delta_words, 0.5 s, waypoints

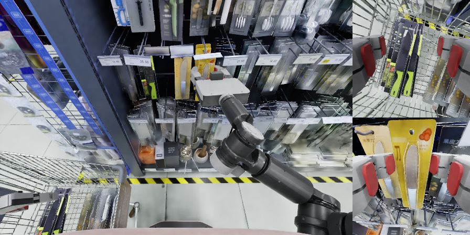R 113 422 604, -10 28 96, 100 4 9, 62. L -657 848 199, -9 95 29, 96 0 29, 106. Base. Camera 1461, -2 77 64, 100 2 0

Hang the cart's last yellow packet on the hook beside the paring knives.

R down 1 away 5 tipaway 0 close 1 L away 1 close 1 B500500500
